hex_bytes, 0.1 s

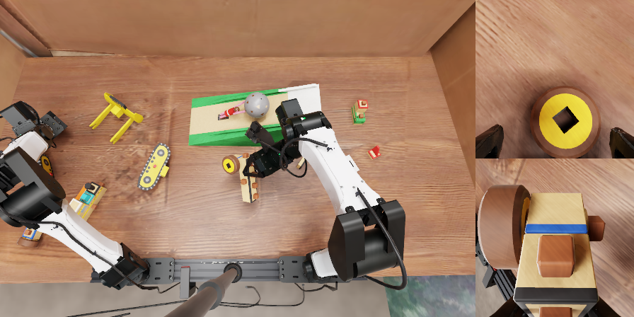R 34 700 206, -62 76 -17, 61 61 51, 31. L -651 817 387, -51 72 47, 68 0 73, 71. Camera 850, 0 95 33, 100 0 0

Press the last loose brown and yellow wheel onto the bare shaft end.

800800800800800800FFF7FA7FE825800800800309
